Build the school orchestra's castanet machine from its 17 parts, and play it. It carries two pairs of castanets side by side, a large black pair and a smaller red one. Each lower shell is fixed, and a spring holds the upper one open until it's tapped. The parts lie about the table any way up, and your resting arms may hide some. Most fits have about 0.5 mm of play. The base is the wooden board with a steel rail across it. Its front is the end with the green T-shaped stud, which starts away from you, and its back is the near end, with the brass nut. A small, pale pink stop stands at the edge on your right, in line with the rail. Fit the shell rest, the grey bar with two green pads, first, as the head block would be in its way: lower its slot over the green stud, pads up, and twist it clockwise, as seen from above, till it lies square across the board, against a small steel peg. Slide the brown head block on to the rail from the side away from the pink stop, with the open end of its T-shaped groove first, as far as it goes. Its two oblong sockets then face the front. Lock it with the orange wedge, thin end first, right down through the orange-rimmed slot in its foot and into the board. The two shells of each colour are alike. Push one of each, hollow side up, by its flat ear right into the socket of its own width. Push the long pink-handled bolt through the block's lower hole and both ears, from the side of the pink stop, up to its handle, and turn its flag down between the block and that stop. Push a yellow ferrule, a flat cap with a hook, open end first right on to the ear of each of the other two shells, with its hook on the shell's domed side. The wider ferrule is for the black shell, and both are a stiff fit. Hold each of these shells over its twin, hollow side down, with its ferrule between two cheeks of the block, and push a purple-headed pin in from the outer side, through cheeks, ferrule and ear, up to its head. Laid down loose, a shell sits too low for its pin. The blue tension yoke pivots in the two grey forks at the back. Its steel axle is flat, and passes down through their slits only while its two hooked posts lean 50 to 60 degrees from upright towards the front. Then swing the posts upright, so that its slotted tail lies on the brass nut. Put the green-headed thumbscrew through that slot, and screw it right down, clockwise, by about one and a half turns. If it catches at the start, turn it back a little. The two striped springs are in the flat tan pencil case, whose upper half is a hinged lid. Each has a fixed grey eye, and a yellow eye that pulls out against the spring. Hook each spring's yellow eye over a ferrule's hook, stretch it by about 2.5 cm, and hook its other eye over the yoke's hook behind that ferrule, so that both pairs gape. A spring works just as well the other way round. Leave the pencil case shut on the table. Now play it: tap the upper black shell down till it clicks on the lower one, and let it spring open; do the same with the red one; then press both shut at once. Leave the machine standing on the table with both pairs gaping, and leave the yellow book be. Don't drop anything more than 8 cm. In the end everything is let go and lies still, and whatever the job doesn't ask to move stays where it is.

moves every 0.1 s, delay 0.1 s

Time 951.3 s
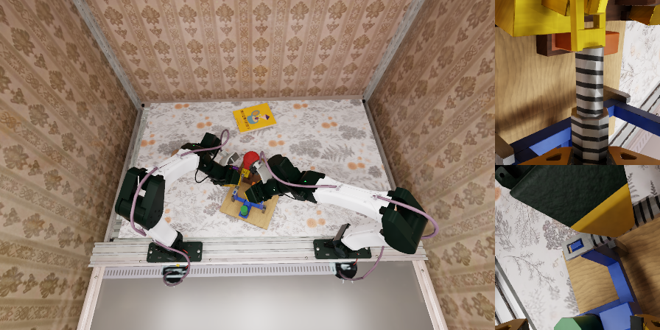C560 R494703338425565512554550567047 L484713352570569483566428479014

L499501501
L498501501
L498501502
L498501501
hold
L499501501
L499501501
L498501501
L498501502
L498501501
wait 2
L499502501503500500500
L499502500504500500500
L500503500505500500500
L500503500505500500500
L500503499505501500500
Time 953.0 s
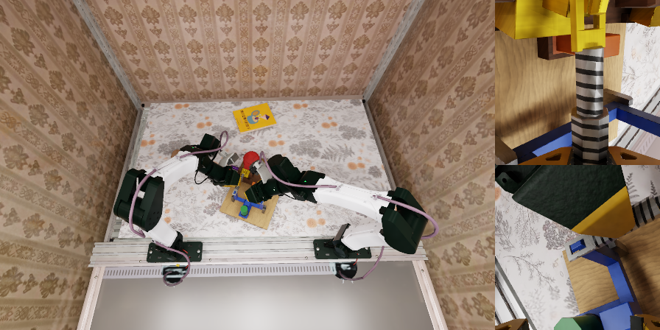C560 R494703338425565512554550567047 L484714352571569485565428476014

L500502499504501500500
L500502499504501500500
L500501499503501501500
hold
hold
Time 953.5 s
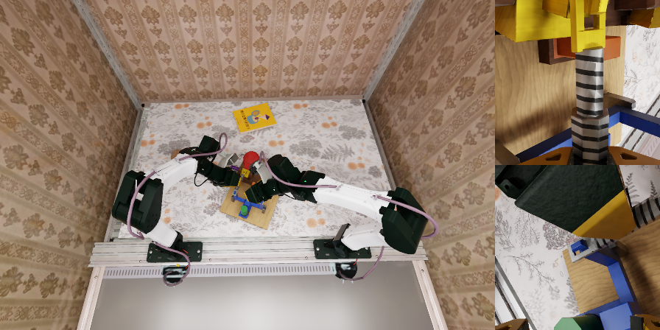C560 R494703338425565512554550567047 L484714352572568488564428474014

hold
L500501499502501501526
L500501499502501501526
L501498503503501501515
L505492512507500498500
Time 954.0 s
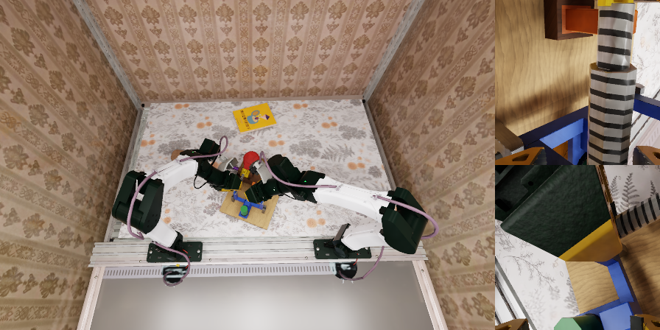C560 R494703338425565512554550567047 L483716349570569483566428477039

L506491515509500497500
L507491516509500497500
L507490516509500497500
L507490516509500497500
L507490517509500497500
L507490517509500497500
L507490517509500497500
L507490517509500497500
L507490517510500497500
L507490517509500497500
L507490516509500497500
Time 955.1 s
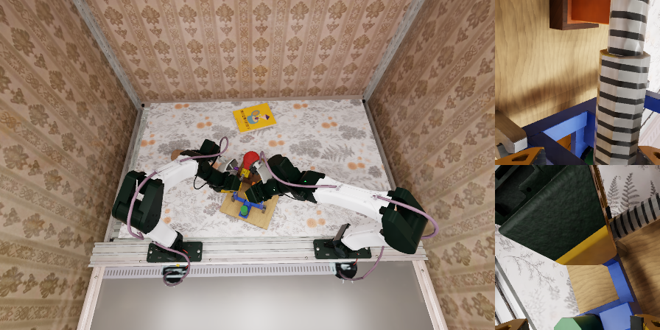C560 R494703338425565512554550567047 L482717348569570482567429478039

L507490515508500496500
L507490515508500496500
L507490515508500496500
L507490515508500496500
L506490514508500496500
L506490514508500496500
L506490514507500496500
L506490514507500497500
L506490514507500497500
L506490514507500497500
L506490514507500496500
L506490514507500496500
L506490513507500497500
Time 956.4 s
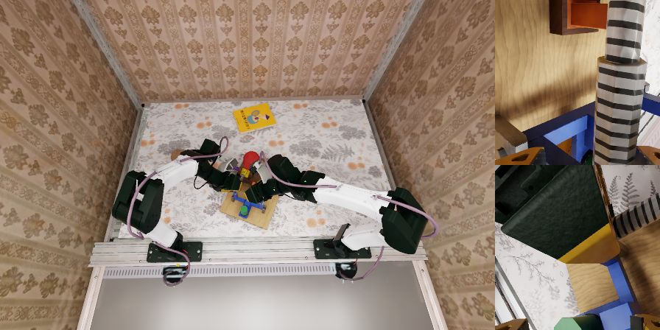C560 R494703338425565512554550567047 L483717349569570483567429477039

L506491512507500497500
L505491512506500497500
L505491512506500497500
L505491511506500497500
L505491511506500497500
L505491511506500497500
L505491511506500497500
L505491511506500497500
L505492510506500497500
L503494507504500498500
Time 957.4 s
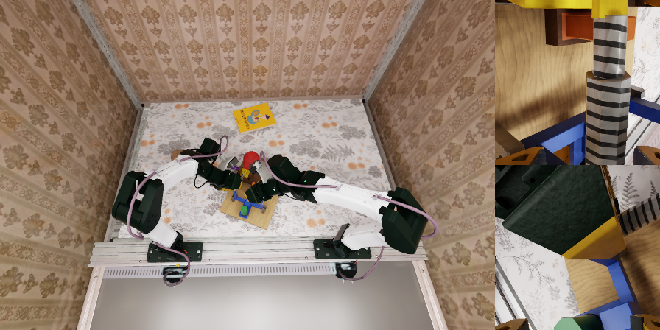C560 R494703338425565512554550567047 L483715350570570486566429475039

L502497504
L501499502
L501499502
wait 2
L499499502
L497497502
L491492503
L485487504
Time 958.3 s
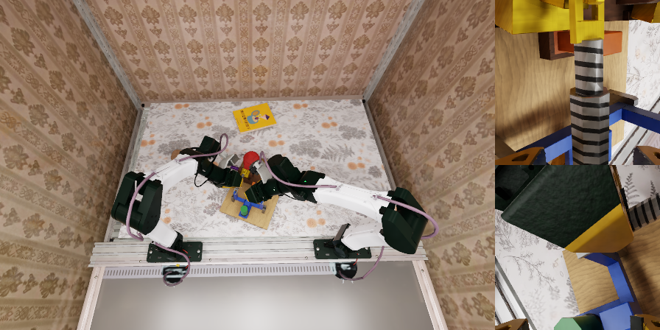C560 R494703338425565512554550567047 L484714352571569488565429472039

L477482505498498502500
L471480503496497503500
L470485503493493507540
L470491503490490510540
L471498504487486514525
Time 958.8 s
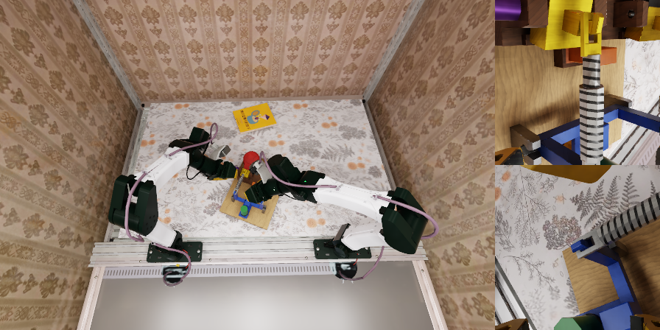C560 R494703338425565512554550567047 L477706358570571494568431475069

L471502506485483516505
L471505508484479517500
L470508510483477517500
L469511510483476517500
L469513511483475517500
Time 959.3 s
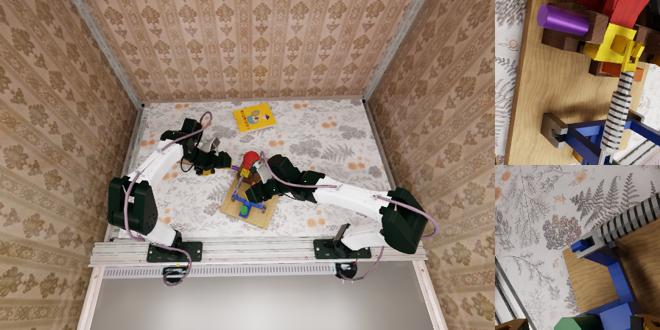C560 R494703338425565512554550567047 L468702364560580502580440494083

L469513511483474517500
L469513511483473517500
L469513512484473517500
L468513512485472517500
L467513511486472516500
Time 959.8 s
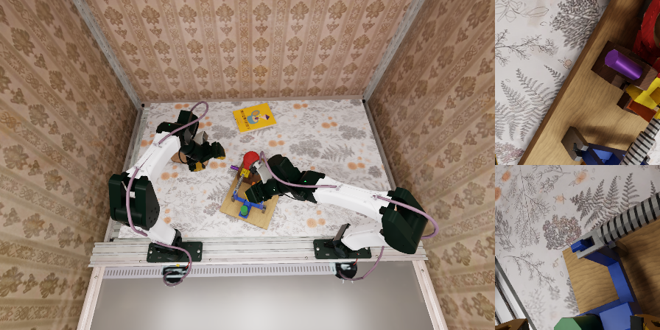C560 R494703338425565512554550567047 L459701371545589508586454523083

L467513511486472516500
L467513511487471516500
L467513512488471516500
L466513511488471516500
L465513511489471516500
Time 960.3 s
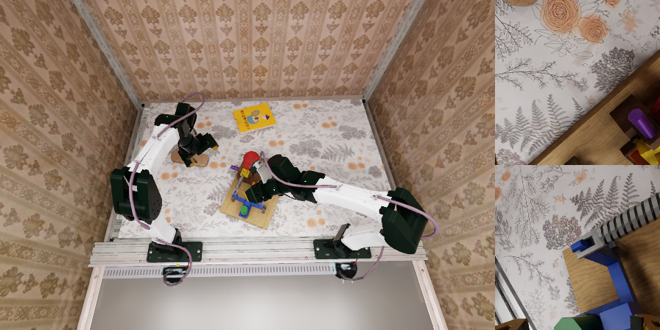C560 R494703338425565512554550567047 L450700377529595514580468550083

L465513511490470516500
L465513510491470516500
L464512510492470516500
L464512511492470516500
L463512510493470516500
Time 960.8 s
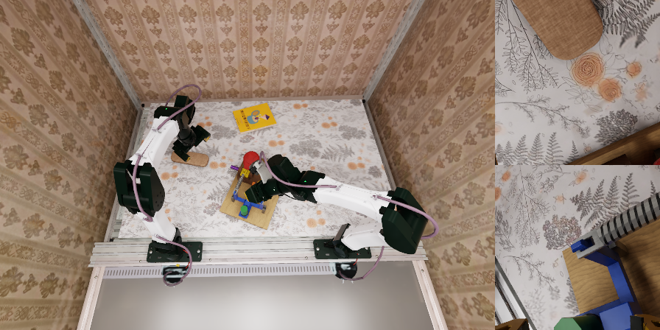C560 R494703338425565512554550567047 L442699384511598518564479574083

L463513510494470515500
L462513509495469516500
L462512510495469516500
L463514509496471515500
L464517508496472515500
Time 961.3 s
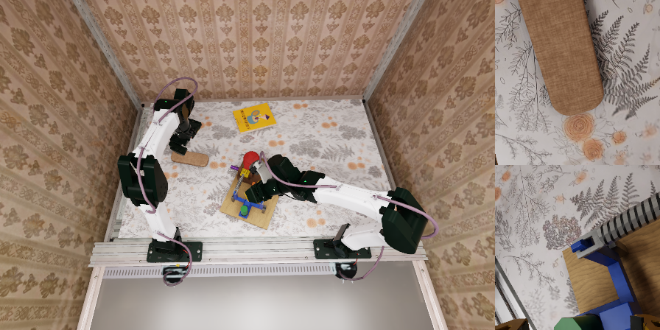C560 R494703338425565512554550567047 L433697392492597521540484590083

L467526503494477512500
L472532502492482510500
L478531498492488507500
L482531498492492506500
L485530497493494504500
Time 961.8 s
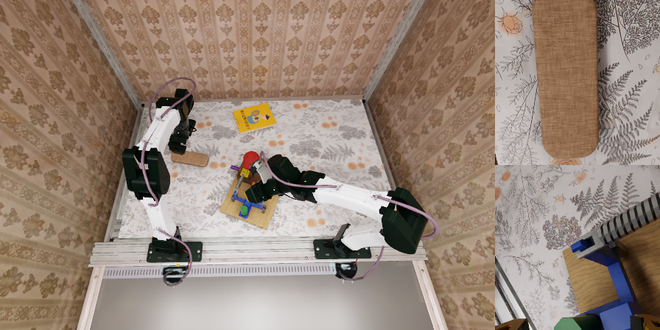C560 R494703338425565512554550567047 L427702394482597517522487597083

L486532496493495504500
L486534494492496504500
L487535492491497504500
L488533492491497503500
L489533492490497503500
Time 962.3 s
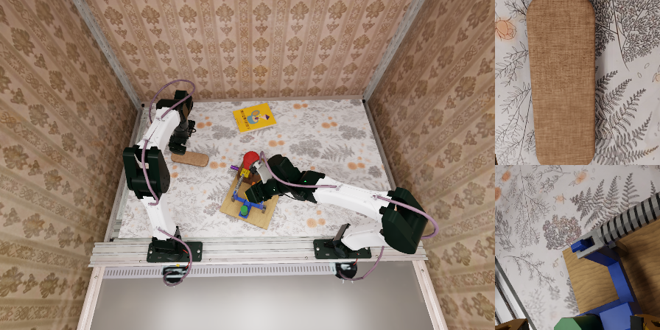C560 R494703338425565512554550567047 L426705396482597517521487597083

L489533492490497503500
L490534491490498502500
L490530490491498502500
L490528489491498502500
L491526489491498502500
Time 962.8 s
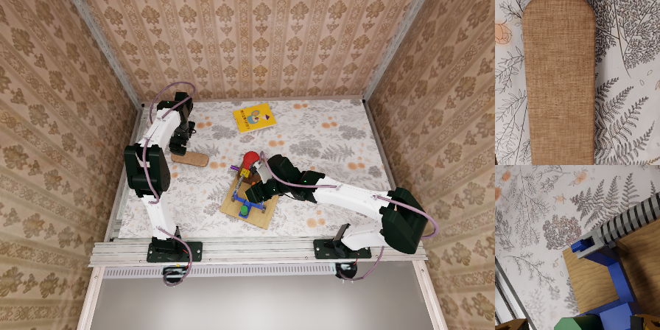C560 R494703338425565512554550567047 L425708397482597517520487597083

L492525489491498502500
L492525488490498502500
L492525488490498502500
L492525488490498502500
L492525488490498502500
L492524488490498502500
L493521488491499502500
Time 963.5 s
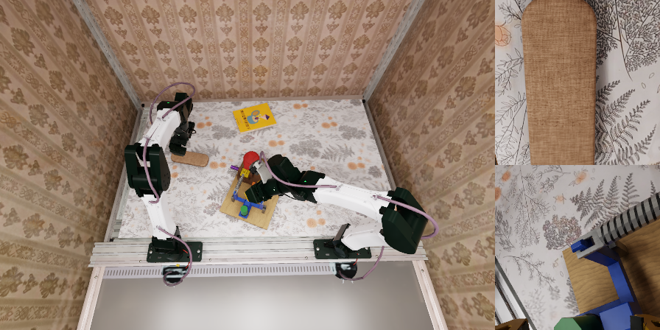C560 R494703338425565512554550567047 L425710397481597515520489597083

L495513490494499502500
L497507491496500502500
L497506492496500502500
L497505493496500502500
L497504493497500502500
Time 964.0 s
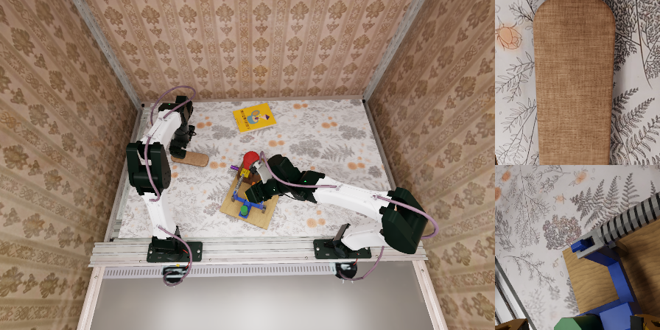C560 R494703338425565512554550567047 L424713395481597511519492598083

L497504493497500502500
L497505493497500502500
L497504494497500502500
L497504494497500502500
L497504494497500502500
L497504494497500502500
L497504494497500502500
L497504494497500502500
L497503495497500502500
L497502496
L498502496
L498502497
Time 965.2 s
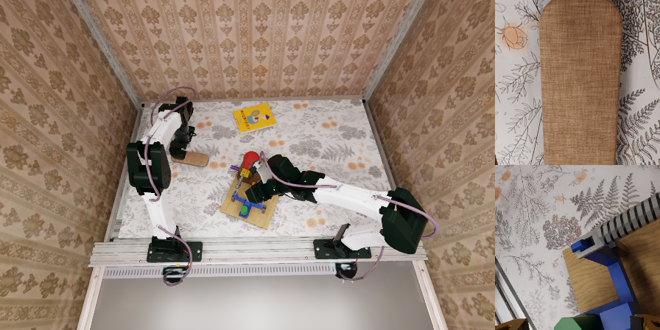C560 R494703338425565512554550567047 L424714395480598510519494598083

L498502497
L498502497
L498501497
L498502497
L498502498
L499501498
L499501498
L499501498
L499501498
L499501498
hold
L499501498
L499501498
L498504499
L498508500
L497518501500501500500
L496525503
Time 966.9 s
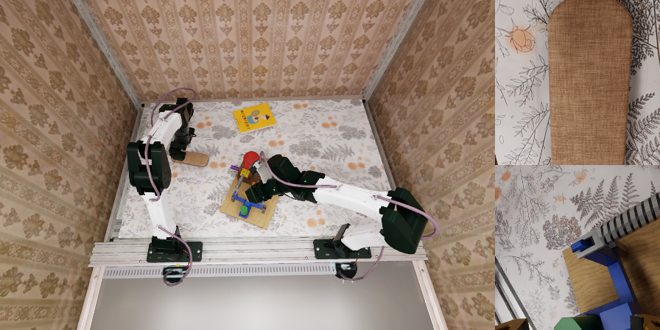C560 R494703338425565512554550567047 L423715393479598507519497598083

L495531508502502499500
L495529514504502498500
L496523516505502498500
L498518516506502498500
L499514515506502498500
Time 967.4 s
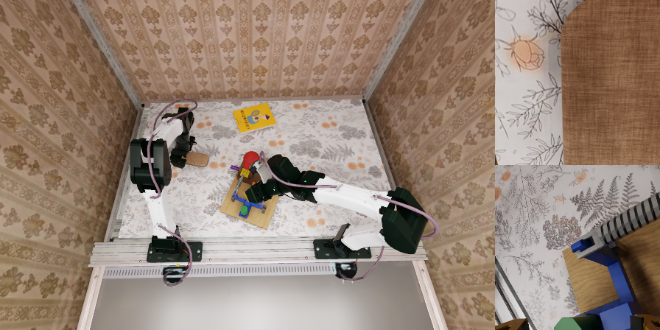C560 R494703338425565512554550567047 L421727392479598503520501598083

L500513514505502498500
L500510512505502498500
L500509511505501498500
L499508510504501498500
L499506511504501498500
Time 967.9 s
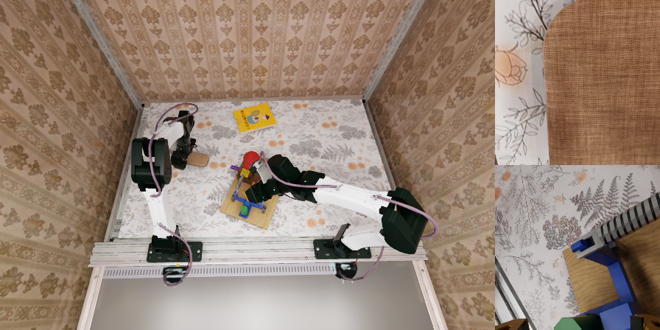C560 R494703338425565512554550567047 L421732393479598505521499598083

L499507511504501498500
L500508510504501498500
L500507509504501498500
L500506509504501498500
L501503509504500498500
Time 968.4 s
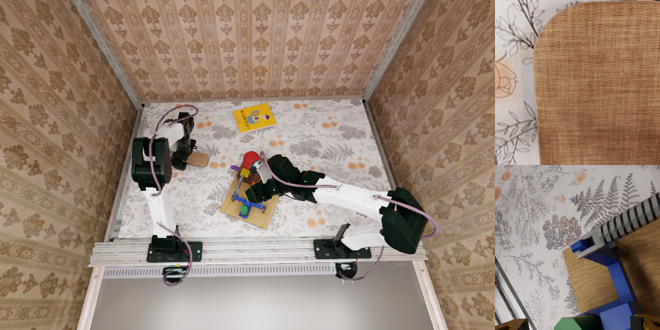C560 R494703338425565512554550567047 L420734393479598506522499598083

L501502509503500498500
L501501509503500498500
L501501509503500498500
L501499509504500498500
L501498510504500498500
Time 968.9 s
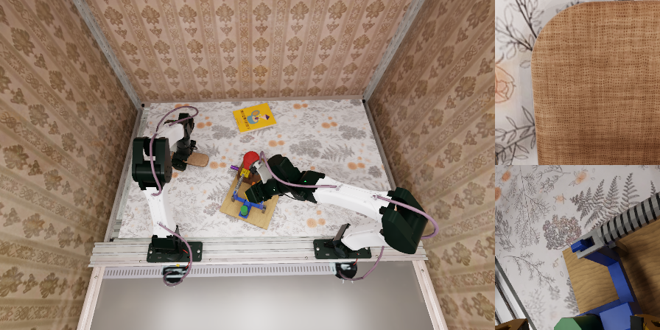C560 R494703338425565512554550567047 L420735393479598506522499598083

L501498509504500498500
L502498508503501498500
L502498508503501498500
L502498507503501498500
L502498507503500498500
L502498507503500498500
L502498507503500498500
L502498507503500498500
L502498507503500498500
L502498507503500498500
L502498506502500498500
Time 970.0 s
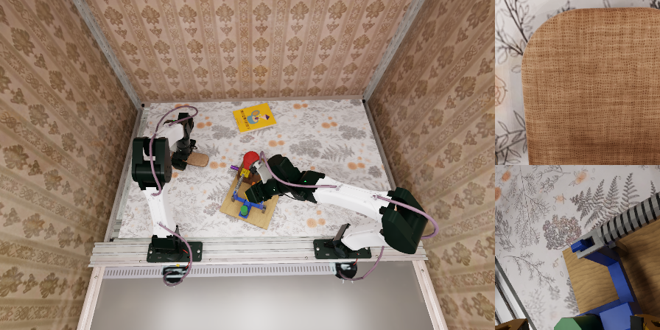C560 R494703338425565512554550567047 L419735394479598507522497598083

L502498504
L503498503
L503498503
L503498503
L503498503
L503498503
L502498503
L502498503
L501498503
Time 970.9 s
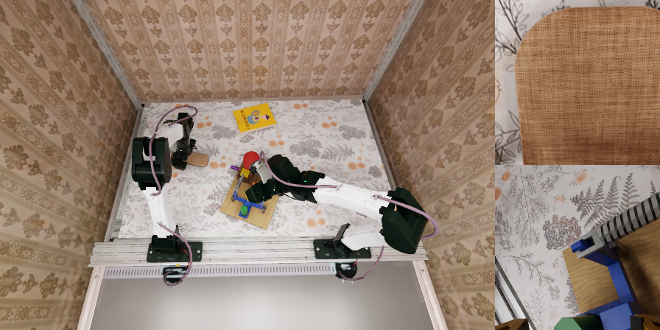C560 R494703338425565512554550567047 L420735394480598508521497598083

L501498503
L500498503
L500498503501501500495
L500498503501501500495
L500498503501501500490
L500498503501500500490
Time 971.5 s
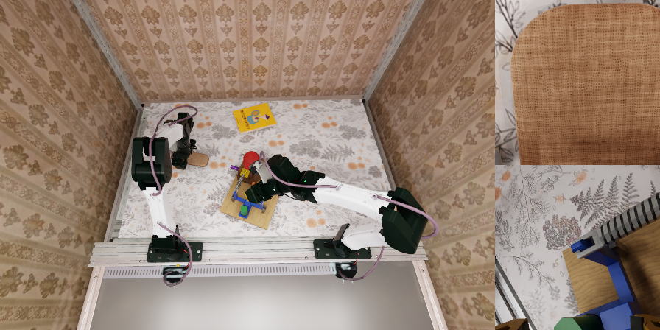C560 R494703338425565512554550567047 L420735395481598508522496598077

L500498502501500500490
L500498502501500500490
L500498502501500500490
L500498501500500500490
L500498500500500500490
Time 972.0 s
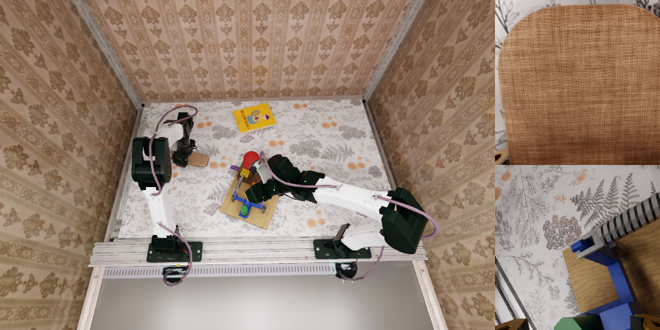C560 R494703338425565512554550567047 L420735395481598509522496597060

L500498501500500500490
L500498500500500500495
L500498500500500500495
L500498500500500500495
L500498500500500500505
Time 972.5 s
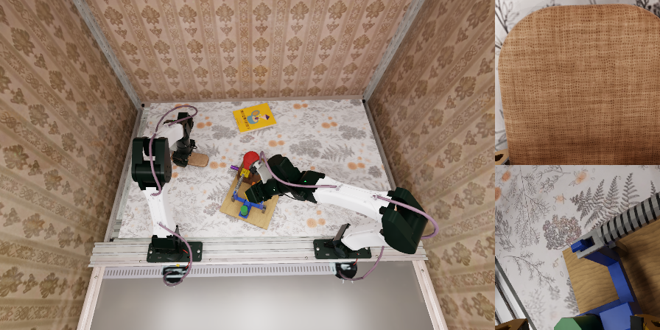C560 R494703338425565512554550567047 L420735395481598509522495597059

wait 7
L500498501
L501496502
L503494507
L505495510
L506498515498499500500
L508503516497498500500
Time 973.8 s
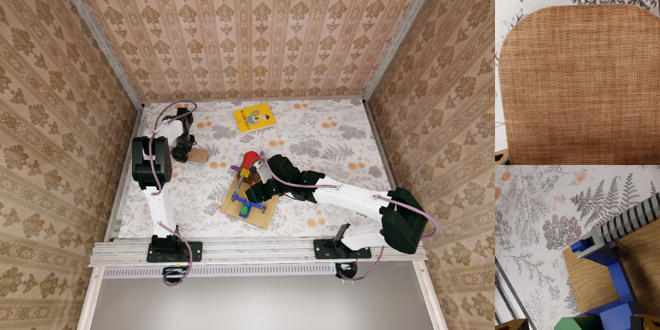C560 R494703338425565512554550567047 L420732400481597512522492597059

L506506509496498500500
L506507506496498500500
L506507504496497500500
L507507507497497500500
L507507504497497500500
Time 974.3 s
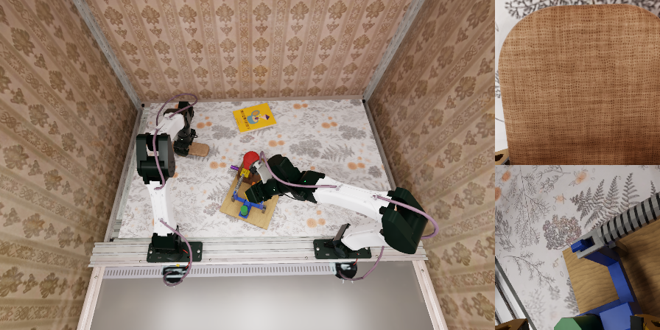C560 R494703338425565512554550567047 L421731407481598511521493597059

L507509502497498500500
L507509501497498500500
L508510502497498500500
L508511501
L508512500
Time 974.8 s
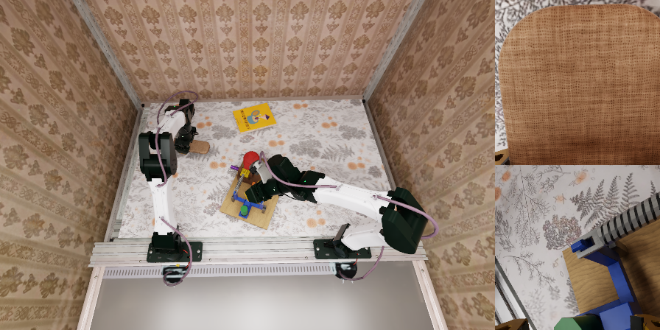C560 R494703338425565512554550567047 L421732410481598510520494598059

L507511498
L507510498
L507508498
L507507498
L506507497
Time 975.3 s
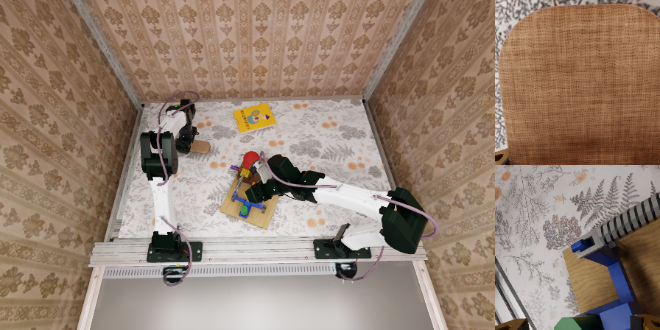C560 R494703338425565512554550567047 L421733411481598510520494598059

L506507497
L506507497
L507507497
L507507496
L506507496
L506508496
L506508496
L506508496
L506508496
L506508496
L506508496
L506507496
L504505497
L501503498
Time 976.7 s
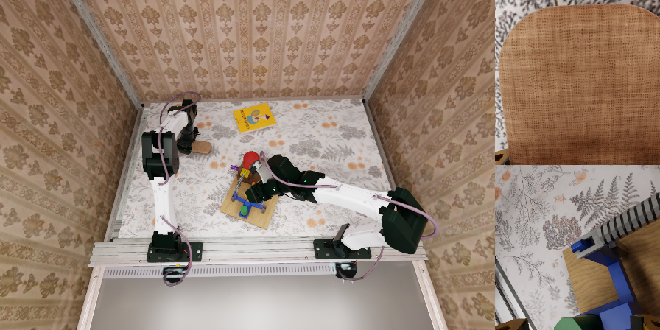C560 R494703338425565512554550567047 L423734411481598509519495598059

L499502498
L499501498
L499501498
L499501498500500500525
L499501498500500500525
L499501498500500500515
